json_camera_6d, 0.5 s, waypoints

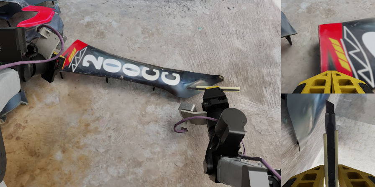R 205 -5 854, 3 -75 66, -29 -64 -71, 15. L -236 -101 882, 39 -25 88, 83 51 -22, 0. Camera 856, 8 -42 -91
{"right": {"position": [0.205, -0.005, 0.854], "rotation": [-0.955, 0.173, 0.239, -0.293, -0.642, -0.709], "gripper": 0.015}, "left": {"position": [-0.236, -0.101, 0.882], "rotation": [0.395, -0.823, -0.409, 0.830, 0.510, -0.224], "gripper": 0.000}}

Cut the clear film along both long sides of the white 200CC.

{"right": {"position": [0.212, -0.023, 0.833], "rotation": [-0.955, 0.131, 0.265, -0.291, -0.585, -0.757], "gripper": 0.000}, "left": {"position": [-0.242, -0.078, 0.899], "rotation": [0.393, -0.865, -0.311, 0.849, 0.472, -0.238], "gripper": 0.000}}
